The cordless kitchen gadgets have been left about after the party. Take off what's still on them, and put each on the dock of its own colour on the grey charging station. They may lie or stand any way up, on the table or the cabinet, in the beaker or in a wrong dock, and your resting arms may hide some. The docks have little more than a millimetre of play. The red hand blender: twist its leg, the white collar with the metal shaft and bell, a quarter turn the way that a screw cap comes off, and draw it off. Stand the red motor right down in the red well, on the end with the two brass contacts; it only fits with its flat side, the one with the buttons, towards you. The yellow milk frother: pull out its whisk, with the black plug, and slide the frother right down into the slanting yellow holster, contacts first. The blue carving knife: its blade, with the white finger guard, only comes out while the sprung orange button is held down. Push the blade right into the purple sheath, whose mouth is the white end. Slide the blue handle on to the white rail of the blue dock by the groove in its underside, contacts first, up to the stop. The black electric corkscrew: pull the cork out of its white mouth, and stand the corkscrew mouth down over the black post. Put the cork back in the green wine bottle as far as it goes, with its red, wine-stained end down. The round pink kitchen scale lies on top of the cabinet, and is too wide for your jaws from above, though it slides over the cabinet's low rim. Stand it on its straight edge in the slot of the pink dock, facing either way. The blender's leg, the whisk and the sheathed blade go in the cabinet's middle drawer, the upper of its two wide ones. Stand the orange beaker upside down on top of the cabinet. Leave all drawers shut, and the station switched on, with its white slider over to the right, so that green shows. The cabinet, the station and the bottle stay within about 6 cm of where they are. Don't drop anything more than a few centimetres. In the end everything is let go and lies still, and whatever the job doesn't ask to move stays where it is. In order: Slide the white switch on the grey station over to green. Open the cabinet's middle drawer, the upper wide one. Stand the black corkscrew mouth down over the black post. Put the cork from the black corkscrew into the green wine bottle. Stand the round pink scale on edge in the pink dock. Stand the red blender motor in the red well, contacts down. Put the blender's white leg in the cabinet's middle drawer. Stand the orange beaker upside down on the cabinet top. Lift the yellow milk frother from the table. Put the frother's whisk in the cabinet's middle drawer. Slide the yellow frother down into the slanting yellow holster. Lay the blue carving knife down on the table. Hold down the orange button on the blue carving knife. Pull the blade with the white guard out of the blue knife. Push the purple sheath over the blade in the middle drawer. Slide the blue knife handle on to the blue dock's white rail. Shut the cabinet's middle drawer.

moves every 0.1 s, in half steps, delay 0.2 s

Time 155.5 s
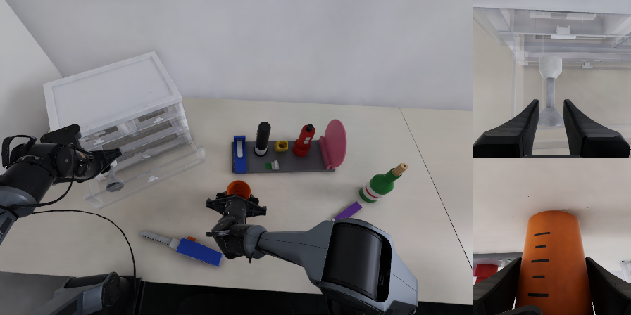C557 R506664320509572569401500513067 L413633326483589543588494547027

R497432506
R493446508505502504490
R493460508
R492470507
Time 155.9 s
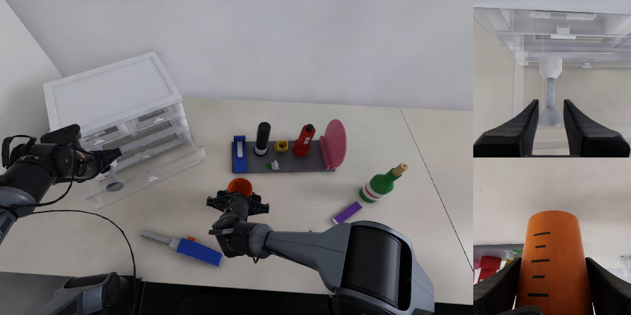C557 R507657319510572569401501513067 L413633326483589543588494547027

R492474507
R493474508505502504490
R494478506
R497486504
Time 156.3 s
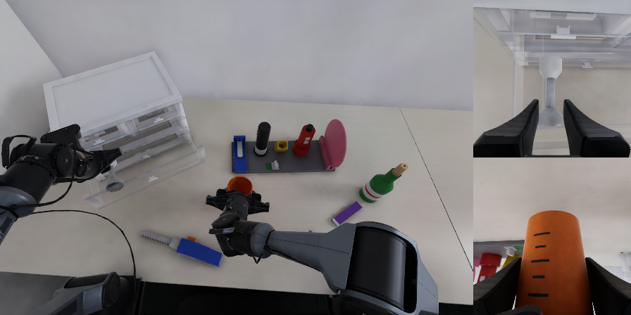C557 R506655320509571570401500513067 L413633326483589543588494547027

R498494501
hold
hold
hold
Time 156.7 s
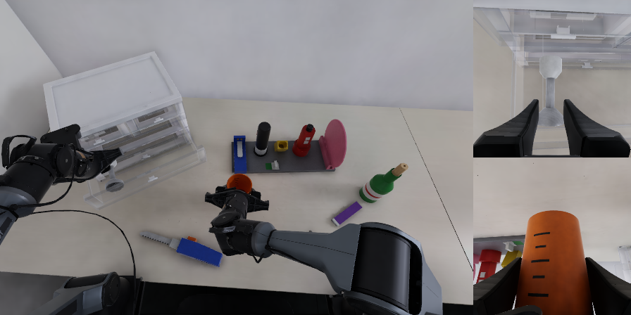C557 R506653320509571570401499514067 L413633326483589543588494547027

R498492505496504514490
R499486510494508526490
R497478515492510539490
R493478516491510546490
R494480515490510549490
R495480512490510549490
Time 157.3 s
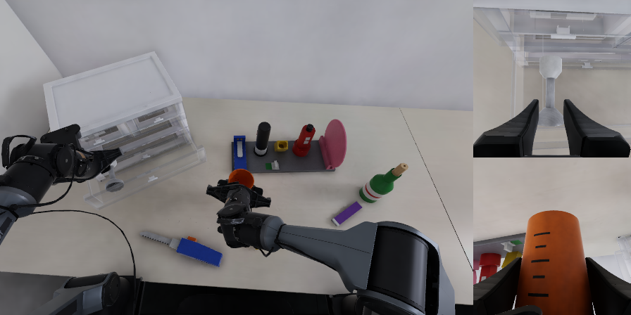C557 R506649323501573568403483519067 L413633326483589543588494547027

R495480512490510549490
R492478511491510550490
R492478511490510551490 L522496502505500493540
R490478510490510551490 L543494504507500484540
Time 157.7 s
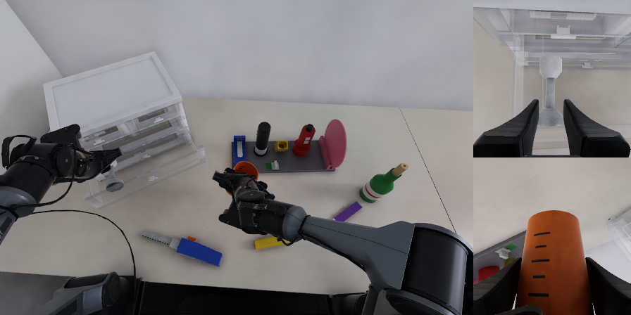C557 R507644326487574566412461527067 L413633326483589543588494547027

R490478510490510549490 L567488506513500474540
R490480508491510546490 L581486506517500468534
R491484505492506539490 L574488505516500471521
R491484505492506539490 L576486506515500469507
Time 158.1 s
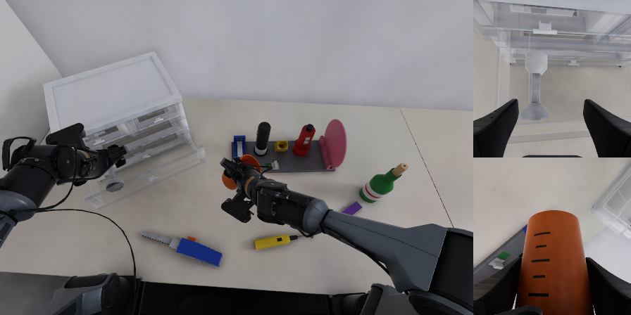C557 R506640329474571565426442534067 L422630327493587549588482545087

R489482506492506539490 L582486507517502468500
R489482506493506536490 L573486508514502472500
R489480506493506538490 L576484509515500469500
R490478508493508541490 L580482508516500466500
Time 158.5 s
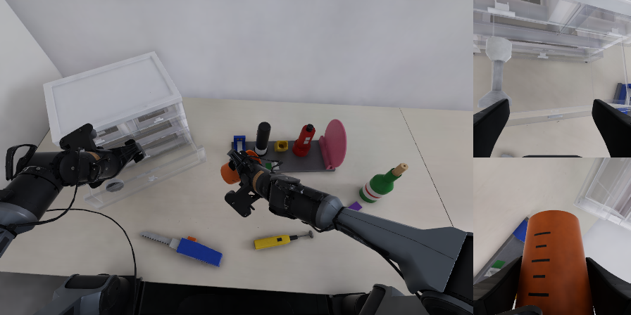C557 R506637331464567565439431538067 L435628328508582556584464541094

R491480505493506538490 L570484507515500469500
R492478507493504538490 L570482507515500469500
R492476507493504538490 L576480509516500466500
R491478505494502535490 L568482508513500470500
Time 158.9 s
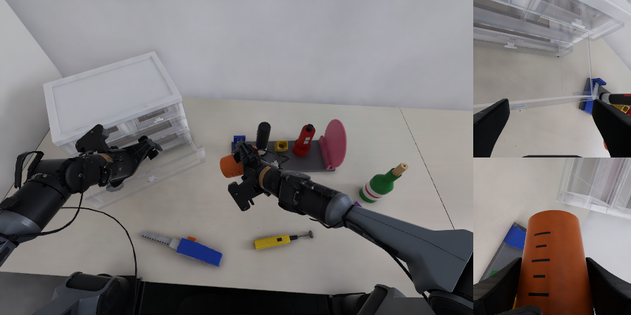C557 R506633333456562565456422544067 L447625329521575562578448536094

R491476505494502535490 L570480507513500470500
R493474504493504538490 L576478509514500467500
R493476504493504538490 L568480508513500470500
R494472506493504538490 L570478507513500470500
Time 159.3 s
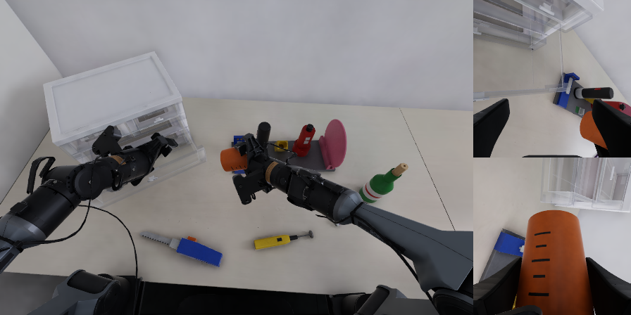C557 R507630335448556565471417548067 L460621330535565567568433530094

R493470508494504540490 L575480507513500470500
R494470506493504538490 L570484507511498471500
R494468506494502540490 L572486506513498470500
R495466507493504541490 L574484502513498470500
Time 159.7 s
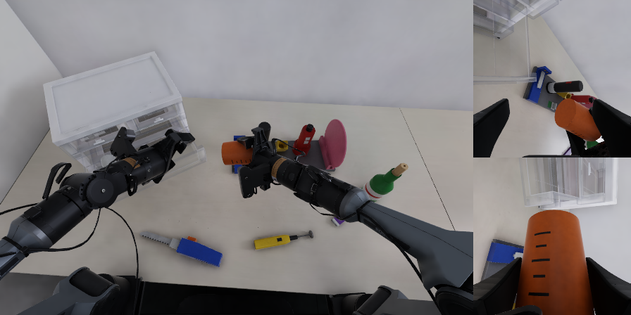C557 R507626337442548566487415551067 L473616331546552572556420522094

R495468507493504541490 L570486503512498473500
R495468507492504539490 L564486504511496474500
R497472506492502534490 L557490508510496476500
R497476506492502532490 L550494507508496482500
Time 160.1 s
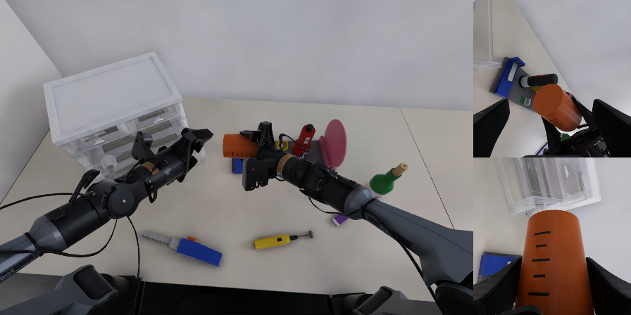C557 R507622339437539567503415553067 L485612330554538575542410515094

R495482503494500526490 L541498507507498484500
R494486501496500523490 L533498507506498490500
R495492498496500518490 L522502506502498492500
R496492500496500518490 L517504506503498496500
